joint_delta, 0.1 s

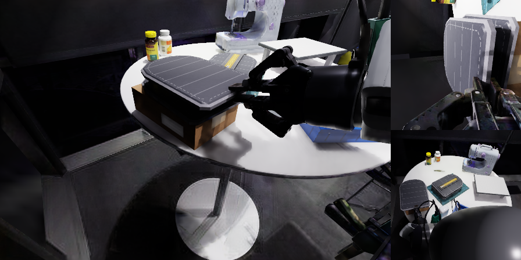R joints 10 6 28 -150 -147 130 76, 493 284 122, 92 21 -32, -31 -8 -95, 15. Camera 289 508 273, 64 -44 -63, -54 -84 4

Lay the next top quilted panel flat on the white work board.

R489489495501533509490485
